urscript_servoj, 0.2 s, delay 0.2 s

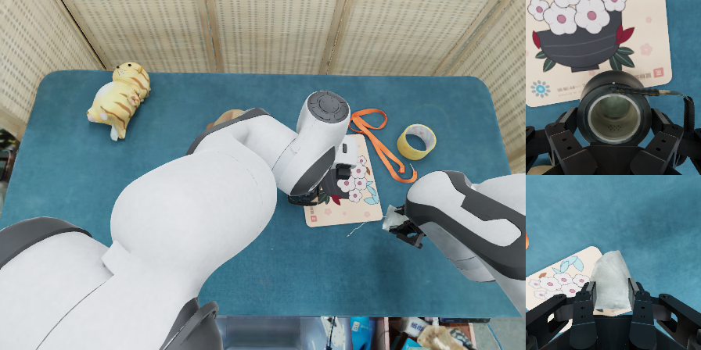R joints -27 0 19 -149 35 149 24, 445 -274 126, 11 29 -95, -96 28 -2, 35. L joints -24 28 -6 -112 4 140 13, 537 -58 95, 0 -1 -100, -100 0 0, 80. Camera 224 26 879, 37 2 -93, 10 -100 1
servoj([-0.4649, -0.0024, 0.3315, -2.6067, 0.6137, 2.5921, 0.4129]) # right
rq_move(151) # right
servoj([-0.4211, 0.4838, -0.1039, -1.9581, 0.0668, 2.4438, 0.2213]) # left
rq_move(16) # left

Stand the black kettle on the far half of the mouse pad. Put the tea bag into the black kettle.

servoj([-0.4852, -0.0272, 0.3043, -2.6174, 0.7349, 2.5330, 0.3025]) # right
rq_move(255) # right
servoj([-0.4603, 0.6293, -0.0841, -1.7084, 0.0697, 2.3338, 0.1253]) # left
rq_move(137) # left
